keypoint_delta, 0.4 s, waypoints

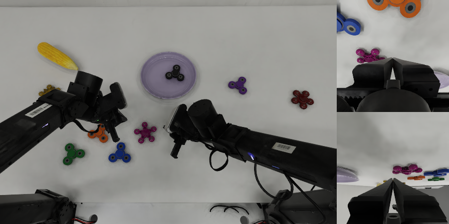R -12 658 239, -70 64 31, -42 -1 -91, 0. L -147 653 266, 45 87 19, -40 1 92, 0. Camera 700, -1 91 41, 100 1 0

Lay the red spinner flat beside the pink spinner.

R614478498567515552553515563 L500500500500500500500500500
